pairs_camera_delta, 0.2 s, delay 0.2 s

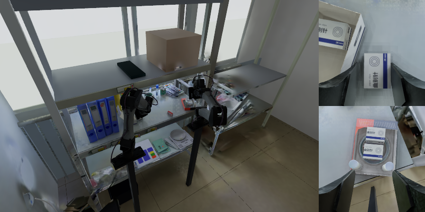R 292 -76 1426, -16 -4 99, 98 -10 15, 62. L -176 87 1390, -53 14 84, 76 -36 54, 48. Camera 901, 0 -82 -58

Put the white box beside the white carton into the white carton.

R: rotation rx=-0.1 ry=+0.0 rz=+0.0 grip=+1 | L: position x=+2 y=-5 z=+3 rotation rx=+0.7 ry=+1.4 rz=+0.4 grip=-21
